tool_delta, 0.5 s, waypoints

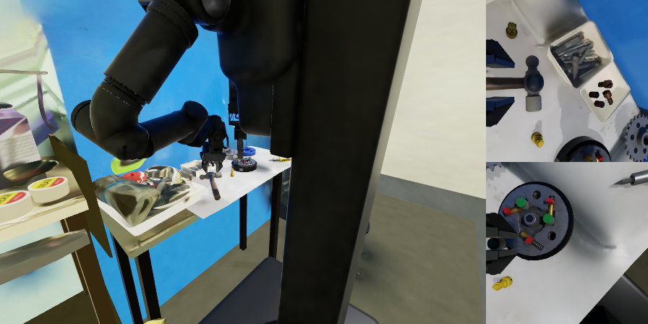R -12 315 949, 0 100 0, 4 0 -100, 14. L -122 325 803, -17 86 47, 97 6 24, 35. Camera 393, 0 35 94, 100 0 0

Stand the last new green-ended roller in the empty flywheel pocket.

R500500506500500499486 L500500500500500500501
